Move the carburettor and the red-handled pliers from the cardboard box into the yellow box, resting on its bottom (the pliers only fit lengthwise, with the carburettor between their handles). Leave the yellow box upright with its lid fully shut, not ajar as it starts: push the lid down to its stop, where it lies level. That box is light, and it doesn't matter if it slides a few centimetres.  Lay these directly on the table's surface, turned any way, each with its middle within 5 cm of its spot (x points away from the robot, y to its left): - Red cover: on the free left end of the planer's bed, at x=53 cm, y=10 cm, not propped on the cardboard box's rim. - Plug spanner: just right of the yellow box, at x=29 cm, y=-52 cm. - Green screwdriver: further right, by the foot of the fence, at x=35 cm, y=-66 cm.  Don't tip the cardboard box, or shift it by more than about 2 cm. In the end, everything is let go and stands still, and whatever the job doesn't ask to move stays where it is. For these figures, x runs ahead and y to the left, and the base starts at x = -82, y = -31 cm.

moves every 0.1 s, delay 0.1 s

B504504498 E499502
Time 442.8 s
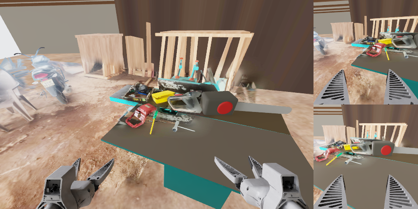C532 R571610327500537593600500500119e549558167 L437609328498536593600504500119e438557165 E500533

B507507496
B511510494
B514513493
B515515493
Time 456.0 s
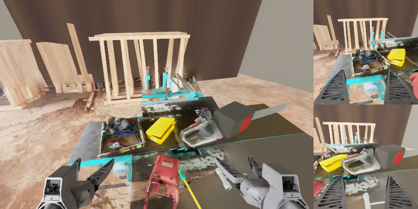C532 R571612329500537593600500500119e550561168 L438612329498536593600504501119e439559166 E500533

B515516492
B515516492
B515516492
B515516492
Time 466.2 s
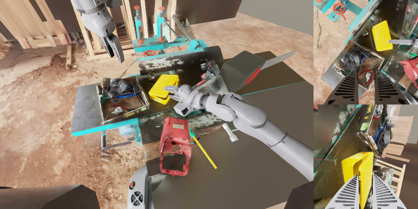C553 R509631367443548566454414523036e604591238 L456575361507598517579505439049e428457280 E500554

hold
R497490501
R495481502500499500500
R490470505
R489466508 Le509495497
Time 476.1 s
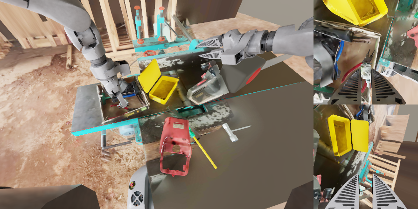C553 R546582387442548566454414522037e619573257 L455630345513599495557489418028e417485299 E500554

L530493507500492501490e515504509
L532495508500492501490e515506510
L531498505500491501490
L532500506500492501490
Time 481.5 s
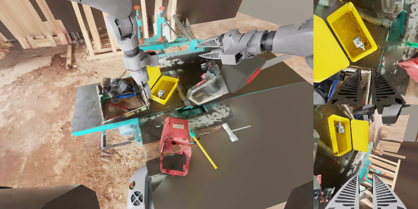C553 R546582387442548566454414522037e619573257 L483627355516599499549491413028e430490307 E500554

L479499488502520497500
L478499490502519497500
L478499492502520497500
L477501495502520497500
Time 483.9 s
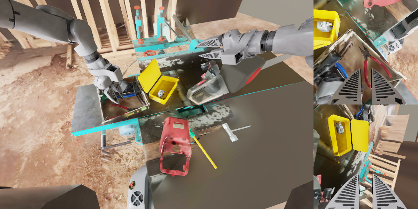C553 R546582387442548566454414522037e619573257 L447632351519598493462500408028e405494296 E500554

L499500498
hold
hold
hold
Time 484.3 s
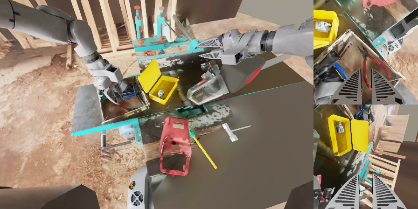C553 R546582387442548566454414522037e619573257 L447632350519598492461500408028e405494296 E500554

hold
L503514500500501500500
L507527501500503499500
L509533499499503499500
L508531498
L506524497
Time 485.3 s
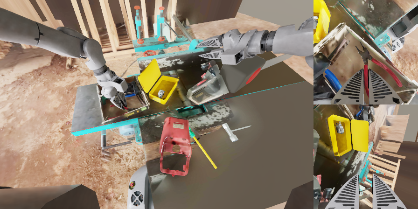C553 R546582387442548566454414522037e619573257 L450647350519598491458500409011e409502302 E500554

L501500500500500500490
L501500500500500500490
L500489501e494498495
L499478504e492493492
L498462507
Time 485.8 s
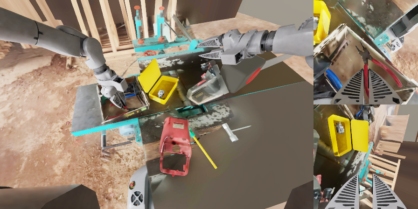C553 R546582387442548566454414522037e619573257 L450645350519598491458499409011e408501301 E500554

L497450511
L501464510
L503485506
L503497501
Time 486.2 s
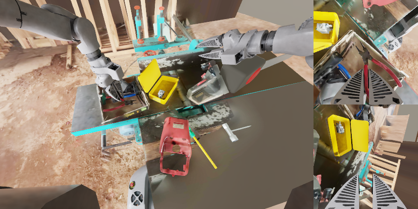C553 R546582387442548566454414522037e619573257 L448632353518598491458500409011e406496298 E500554

L503498500
L503498500
L502499500
hold
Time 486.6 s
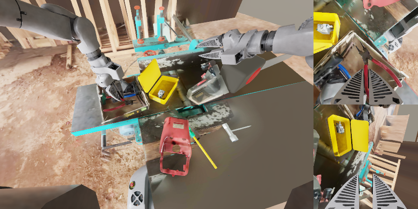C553 R546582387442548566454414522037e619573257 L449631353519598491458500409011e406495297 E500554

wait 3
L512496503502494500490
L524492506503489500490
L531490509504487500490
L532491509505486500490
L525494506504488501490
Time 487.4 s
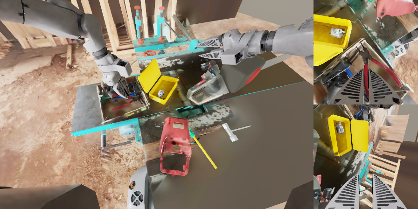C553 R546582387442548566454414522037e619573257 L459628356521598498472504404011e408493297 E500554

L525496506503488501490
L530496508504486501490e508502506
L524498504503489501490e506505506
L522503501502489501490
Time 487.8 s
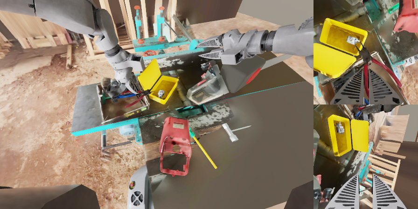C553 R546582387442548566454414522037e619573257 L471625360520598508490510401011e411491299 E500554

L529502505504486500490
L525503503503489501490
L523505502502489502490
L530503506504486501490
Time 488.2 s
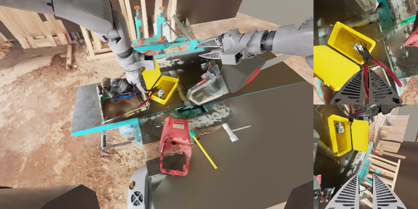C553 R546582387442548566454414522037e619573257 L482624362518597516507515401011e416493303 E500554

L524504505503489501490e516517513
L522507505502489501490e519519514
L526507510503485501490
L523506508503488501490
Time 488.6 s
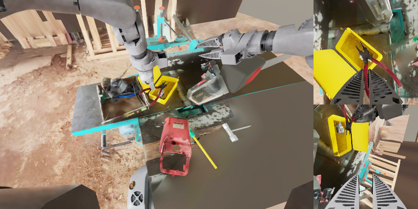C553 R546582387442548566454414522037e619573257 L493623366515596524526520405011e423498308 E500554

L517508515502491501490
L515508527503490500490e532505508
L515506531503489500490e535503507
L512502520503494500490
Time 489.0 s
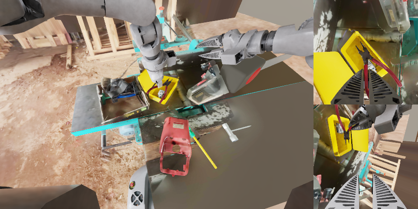C553 R546582387442548566454414522037e619573257 L500626374510595529540523411011e433502312 E500554

L507502518502496500490
L504504518501496500490
L503503520501496500490
L502503517
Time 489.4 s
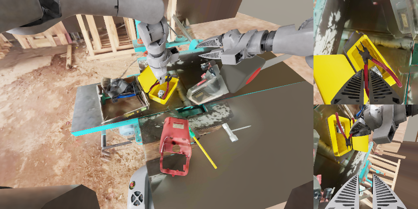C553 R546582387442548566454414522037e619573257 L502626381507595532546525415011e440503314 E500554

L501503514502498500490e512497500
L501503512e511496499
L504498512502498499490
L503499510
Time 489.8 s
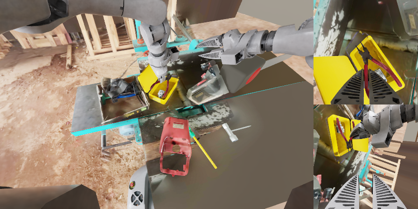C553 R546582387442548566454414522037e619573257 L502628385506594533548526416011e445503314 E500554

L500501509
L501502508
L500502510501499500490
L500502507
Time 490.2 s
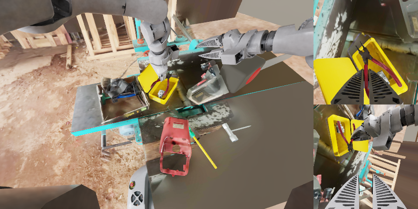C553 R546582387442548566454414522037e619573257 L503628387507594533549526417011e446503314 E500554

L500501505
L500501503
L500501503
L499501503
L499501503
L500500503
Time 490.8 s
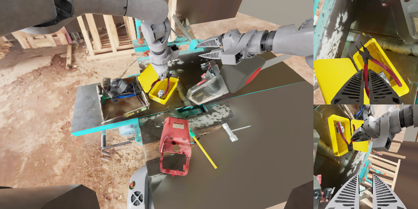C553 R546582387442548566454414522037e619573257 L503628388506594533550526417011e447503314 E500554

hold
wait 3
L499502500
L499505499
L500506499
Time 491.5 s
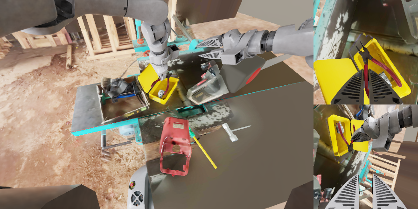C553 R546582387442548566454414522037e619573257 L503628389506594534549526417011e447504314 E500554

L500504499
L500504500499499500490
L500505500e506500500
L500506499
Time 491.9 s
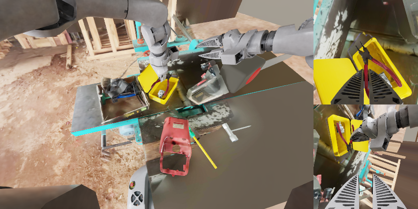C553 R546582387442548566454414522037e619573257 L502631389506594533550526417011e448505315 E500554

L502502498
L502502498
L502504496
L503506496
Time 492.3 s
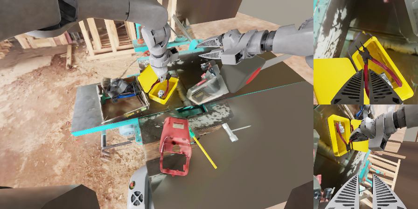C554 R546582387442548566454414522037e619573257 L502632389506594533550526417011e449505315 E500554

L502505496
L503504496
L503504496
L503506495
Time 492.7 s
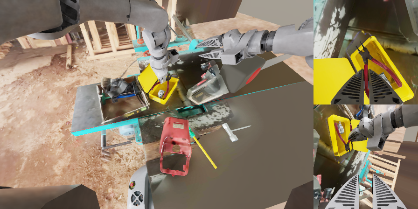C554 R546582387442548566454414522037e619573257 L503634388506594533550526417011e449506315 E500554

L502504496
L501505496498500499490
L501506496
L500506498498501498490
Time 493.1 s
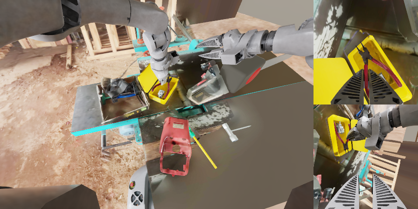C554 R546582387442548566454414522037e619573257 L503636387507595532550525417011e449507315 E500554

L500503498
L499503499
L500505498499500499490
L500507498498500498490
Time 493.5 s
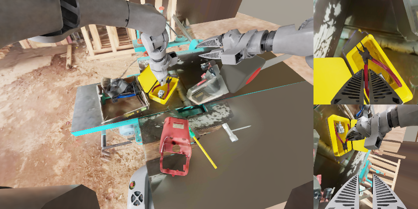C554 R546582387442548566454414522037e619573257 L503637387509595531550522416011e448508315 E500554

L500504499
L499503500
L499505499498500499490
L499506499497500499490
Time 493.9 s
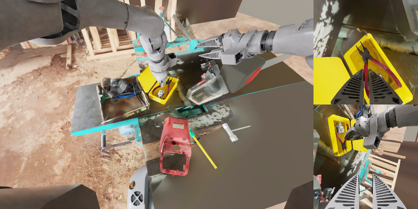C554 R546582387442548566454414522037e619573257 L503639386510595529550520416011e448509315 E500554

L499504500
L501504500498501499490
L501505500496501499490
L501505501495500499490
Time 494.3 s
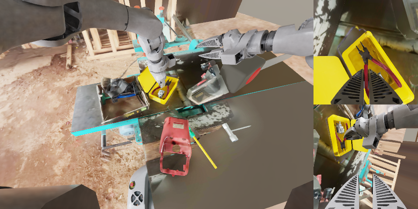C554 R546582387442548566454414522037e619573257 L503641386512596525550516415011e449510315 E500554

L501503500
L501504500497500500490
L501505500496500500490
L501505501496500500490
